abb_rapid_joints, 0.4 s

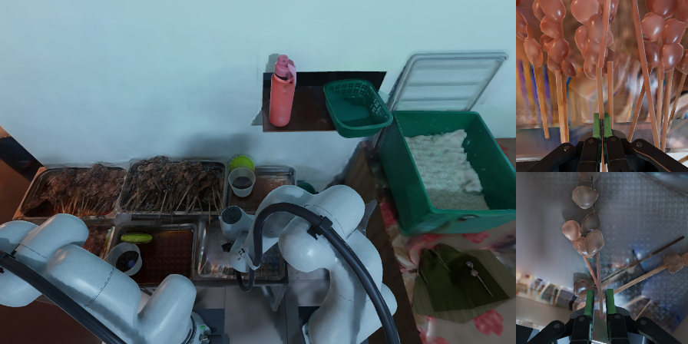R joints 29 20 14 -144 -18 163 41, 311 70 91, 0 -1 -100, 36 -93 1, 16. L joints 61 44 5 -104 -3 146 69, 256 842 60, -4 -1 -100, 0 -100 1, 5. Camera -89 -6 1277, 56 -1 -83, -2 -100 0
T_ROB_R: MoveAbsJ [29.3,20.5,14.4,-144.0,-18.0,163.0,41.0], vmax, fine, tool0;
T_ROB_R: g_MoveTo 15.8;
T_ROB_L: MoveAbsJ [60.9,43.6,5.1,-103.5,-2.9,145.7,69.2], vmax, fine, tool0;
T_ROB_L: g_MoveTo 5.2;

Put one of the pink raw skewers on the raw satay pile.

T_ROB_R: g_MoveTo 16.0;
T_ROB_L: MoveAbsJ [60.9,43.5,5.1,-103.8,-2.9,145.7,69.2], vmax, fine, tool0;
T_ROB_L: g_MoveTo 2.8;
